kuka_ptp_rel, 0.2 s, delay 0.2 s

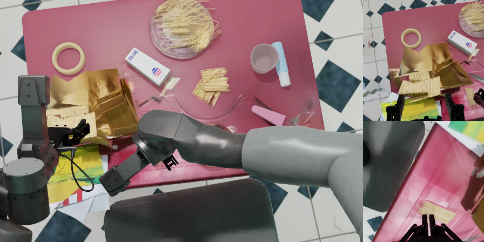R joints 38 3 -92 -59 -25 36 56, 289 42 14, 0 1 -100, 90 44 0, 3. L joints 18 31 13 -123 -52 59 32, 356 221 195, 53 -12 -84, -17 -99 3, 70. Camera 143 22 1164, 18 -3 -98, -17 -99 0

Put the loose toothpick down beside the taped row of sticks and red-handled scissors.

R: PTP_REL {A1 1.23, A2 1.48, A3 -0.13, A4 -4.06, A5 -0.17, A6 2.02, A7 2.12}
R: GRIP(20.3)
